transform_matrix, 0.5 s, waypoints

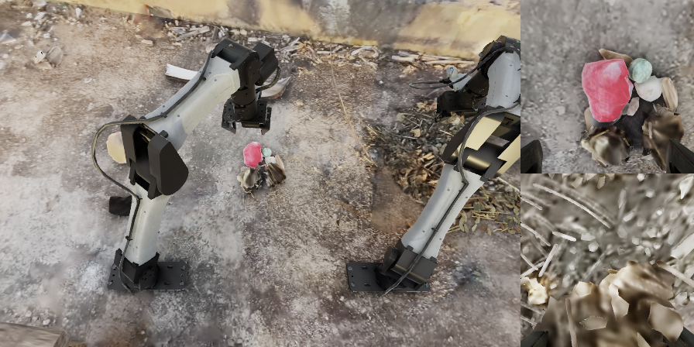R 444 -553 98, 11 -8 -99, 2 -100 9, 58. L 366 47 148, 7 -2 -100, -9 -100 2, 77. Camera -70 0 733, 46 2 -89, 1 -100 -2
right matrix: 0.994 0.016 0.109 0.444 0.025 -0.996 -0.083 -0.553 0.107 0.085 -0.991 0.098; gripper: 0.058
left matrix: 0.994 -0.088 0.068 0.366 -0.087 -0.996 -0.023 0.047 0.070 0.017 -0.997 0.148; gripper: 0.077

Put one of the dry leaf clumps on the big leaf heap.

right matrix: 0.996 0.021 0.083 0.441 0.026 -0.998 -0.059 -0.553 0.082 0.061 -0.995 0.073; gripper: 0.051
left matrix: 0.996 -0.083 0.032 0.357 -0.082 -0.997 -0.002 0.045 0.033 -0.001 -0.999 0.141; gripper: 0.076
